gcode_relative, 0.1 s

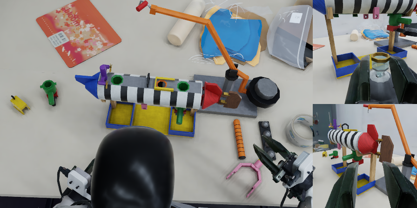R 207 -256 190, 68 70 21, 72 -70 1, 27. L 198 99 104, 83 -54 14, -54 -84 0, 21. Camera -101 -28 893, 50 1 -87, 3 -100 0

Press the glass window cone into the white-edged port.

T1 G91 G1 X0.0 Y0.0 Z0.0 A0.0 B0.0 C0.0 S27.5
T2 G91 G1 X-0.4 Y0.1 Z-1.1 A0.0 B0.0 C0.0 S14.4
